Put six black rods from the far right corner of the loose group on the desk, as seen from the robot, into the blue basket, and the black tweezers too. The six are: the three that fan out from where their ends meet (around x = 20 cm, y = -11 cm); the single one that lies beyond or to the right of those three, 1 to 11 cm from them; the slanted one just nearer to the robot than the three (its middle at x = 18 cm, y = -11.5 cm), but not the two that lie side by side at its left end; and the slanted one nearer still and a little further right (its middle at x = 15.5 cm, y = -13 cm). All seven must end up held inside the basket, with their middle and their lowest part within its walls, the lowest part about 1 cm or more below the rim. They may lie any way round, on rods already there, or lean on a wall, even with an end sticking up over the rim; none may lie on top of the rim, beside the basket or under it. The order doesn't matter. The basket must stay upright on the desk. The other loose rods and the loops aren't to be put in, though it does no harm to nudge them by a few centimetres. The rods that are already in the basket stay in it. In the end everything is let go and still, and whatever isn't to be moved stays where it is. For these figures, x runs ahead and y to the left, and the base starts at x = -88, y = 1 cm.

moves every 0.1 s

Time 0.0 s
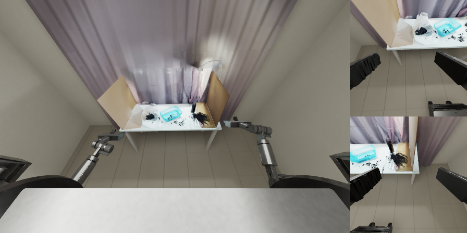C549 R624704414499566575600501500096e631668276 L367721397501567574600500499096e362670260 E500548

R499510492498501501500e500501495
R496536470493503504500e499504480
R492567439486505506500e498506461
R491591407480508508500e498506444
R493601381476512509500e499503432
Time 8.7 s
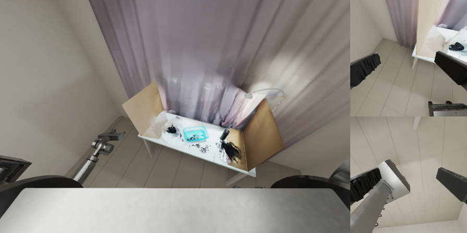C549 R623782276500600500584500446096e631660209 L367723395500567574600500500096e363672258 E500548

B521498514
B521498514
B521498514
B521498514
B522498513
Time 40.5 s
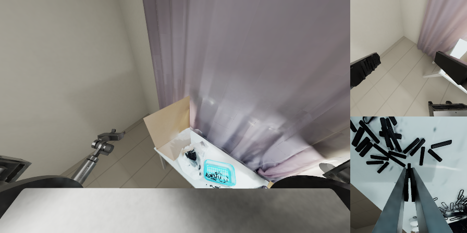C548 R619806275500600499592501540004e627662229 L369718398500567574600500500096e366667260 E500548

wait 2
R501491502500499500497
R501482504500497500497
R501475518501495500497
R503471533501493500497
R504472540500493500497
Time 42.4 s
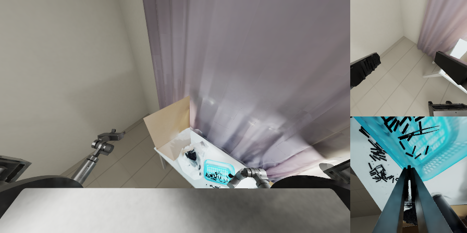C548 R622780307500600500579500561004e632665237 L369718398500567574600500500096e366667260 E500548

R506522514500494500497e496505523
R507529519500493499497e495506531
R505531521500492499497e494505537
R502530520500491500497e494504539
R499527518500491501497e494502538
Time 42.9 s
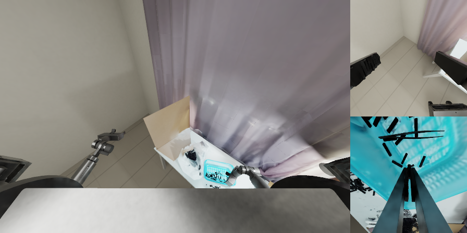C548 R625797317501600500568500573004e630667256 L369718398500567574600500500096e366667260 E500548

R496522514500492501497e495500534
R495515512500494501497e496499528
R496508507500496501497e498499517
R498503503e499500507
hold
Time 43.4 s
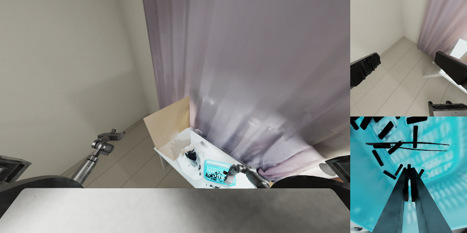C548 R623803321499600500562500578004e628667266 L369718398500567574600500500096e366667260 E500548

hold
hold
hold
R500500500500500499514
R500499500500500499509
R500490501500499500500
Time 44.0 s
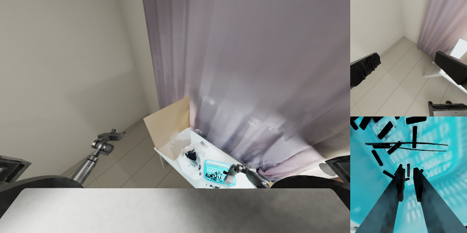C548 R623802322500600500562500578014e628667264 L369718398500567574600500500096e366667260 E500548

R500481500500498500500
R502472485500494500500
R504466472500491500500
R505468463500491499500
R506471459500491499500
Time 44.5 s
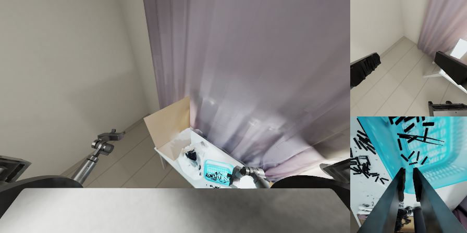C548 R624787312500600501553500585013e631666245 L369718398500567574600500500096e366667260 E500548

R505477464499490500500
R504481471499490500500
R503490486500495499500
R502498496
hold
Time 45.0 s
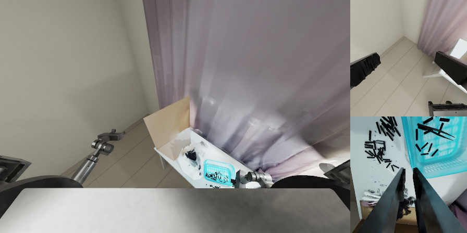C548 R626779301500600500542500591013e636663232 L369718398500567574600500500096e366667260 E500548

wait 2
R501507496500498500500e499500499
R503524485500493500500e496500499
R505539473500488500500e492500498
R505544463500486500500e490500498
R503538462499488500500e492500498
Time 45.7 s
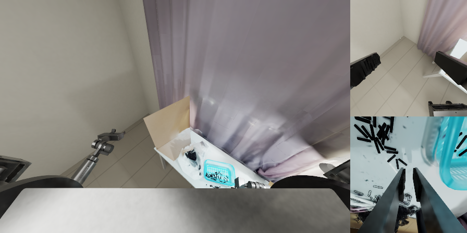C548 R628794291500600501526499597013e633663231 L369718398500567574600500500096e366667260 E500548

R500525472499492500500e494500499
R499509489500497500500e497500500
R500501498
hold
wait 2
R500505500
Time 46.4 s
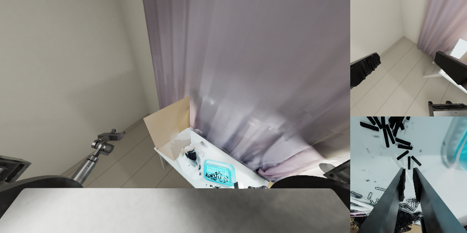C548 R628801284500600500519500598013e631663231 L369718398500567574600500500096e366667260 E500548

R501510499
R501510500
R500509501
R500506501
R500504501
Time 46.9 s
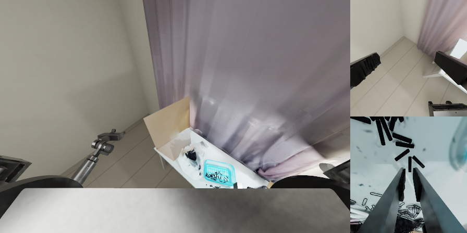C548 R628805284500600500520500598013e631664235 L369718398500567574600500500096e366667260 E500548

R497503501
R495501501
R494500501
R495500501
R497500501500500500487
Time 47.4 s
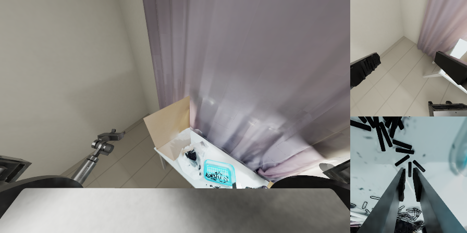C548 R626806284500600500519500598008e630664235 L369718398500567574600500500096e366667260 E500548

R499500500500500500487
hold
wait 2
R500492500
R500484500500502500497
R500475508500505500497
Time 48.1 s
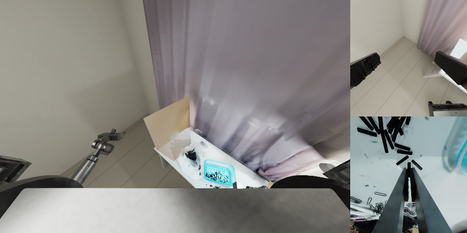C548 R626800285500600500522500598004e630663232 L369718398500567574600500500096e366667260 E500548

R500468517500507500497
R500470526500507500497
R501474532500507500497
R501474535500508500497
R500474534500508500497
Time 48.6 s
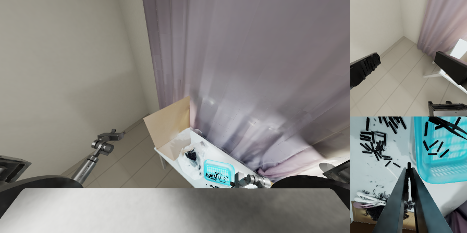C548 R626785300500600499536501593004e627663233 L369718398500567574600500500096e366667260 E500548

R500479529501507500497
R500484523501507500497
R500492512500504500497
R500498503
hold
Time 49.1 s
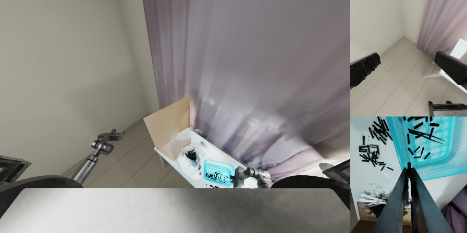C548 R626779308500600500542501591004e625665238 L369718398500567574600500500096e366667260 E500548

hold
R500504502e500501503
R498514507500503500497e502503512
R497525513501507500497e504505523
R497531516501509501497e506506531
R499533516500510501497e507505537
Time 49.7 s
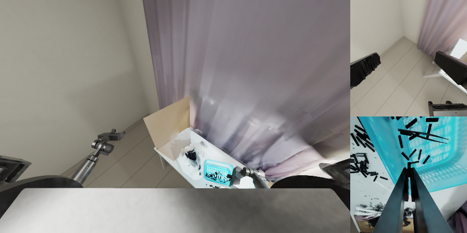C548 R625791313499600500552500585004e627666247 L369718398500567574600500500096e366667260 E500548

R502532516499510500497e507504539
R503527514500509499497e507502536
R504519510500508499497e506501527
R503511505500505500497e503500517
R502504503e501500507
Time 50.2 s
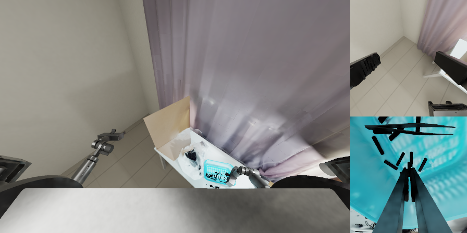C548 R626802317500600500563500577003e629667261 L369718398500567574600500500096e366667260 E500548

hold
hold
hold
hold
R500499500500499500514
R500499500500499500507
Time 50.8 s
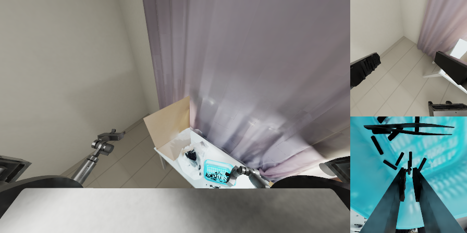C548 R626802318499600500563500577012e629667260 L369718398500567574600500500096e366667260 E500548

R500492500500501500500
R499484500500502500500
R499474495500505500500
R499465491500507500500
R498468480500507499500
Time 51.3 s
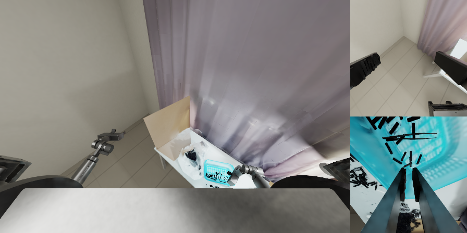C548 R626789315500600500570500572011e628666248 L369718398500567574600500500096e366667260 E500548

R497475469500507499500
R495478464499507500500
R495478464499507501500
R497482471500507500500
R498485476500507500500
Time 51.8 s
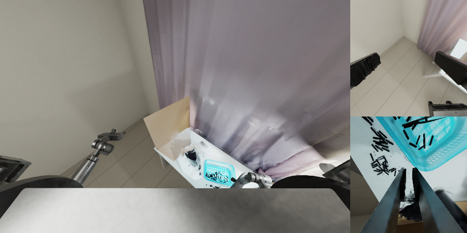C548 R624778300500600500578500562011e626662229 L369718398500567574600500500096e366667260 E500548

R498492487500504500500
R499499496
hold
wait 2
R499505498500501500500e501500500
R496520490500505501500e503501502
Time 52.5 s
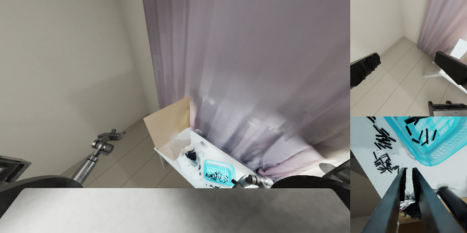C548 R624778296500600500581500559011e625661226 L369718398500567574600500500096e366667260 E500548

R494536480500510501500e505501503
R495544472500513500500e506502504
R497543467499513500500e506502504
R499535469499510500500e505501504
R500521479500506499500e504501502
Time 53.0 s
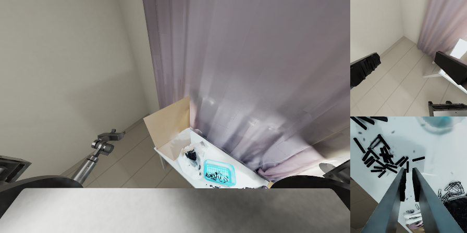C548 R622798282499600500592500540011e628662228 L369718398500567574600500500096e366667260 E500548

R500507492e502500500
hold
hold
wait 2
R501505499
R501509498
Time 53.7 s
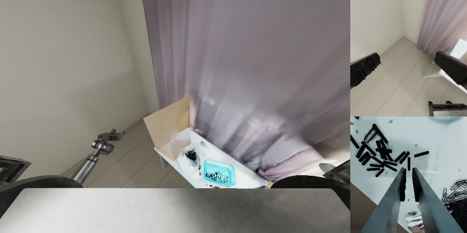C548 R622802280500600500593500538011e629662229 L369718398500567574600500500096e366667260 E500548

R500509499
R500509500
R500507500
R500505500
R499502503
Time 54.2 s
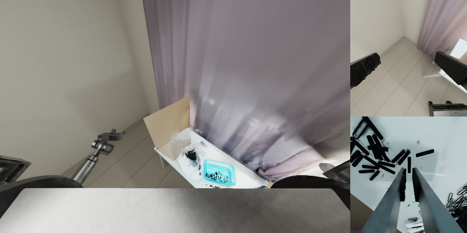C548 R622805280500600500593500538011e629663232 L369718398500567574600500500096e366667260 E500548

R498501505
R498501505
R499500504
R499500502500500500490
R500500501500500500490
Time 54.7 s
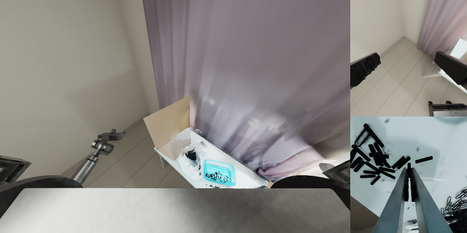C548 R621806281500600500592500538004e628664233 L369718398500567574600500500096e366667260 E500548

hold
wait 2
R499491502500502500497
R499481504500503500497
R499473516500506500497
R497468530500509500497
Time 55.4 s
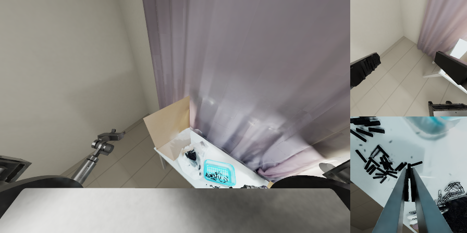C548 R621798285500600500594500533004e627663230 L369718398500567574600500500096e366667260 E500548

R496468537500510500497
R496470539500510500497
R497470540501510500497
R497470540501510501497
R497475533500510501497
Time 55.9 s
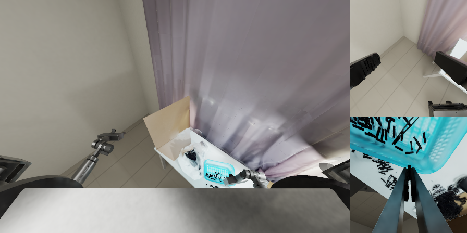C548 R619780307500600499599501512004e622664236 L369718398500567574600500500096e366667260 E500548

R497481527501509500497
R498490515501505500497
R499497504
R500500500
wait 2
R499503501500501500497e500501503
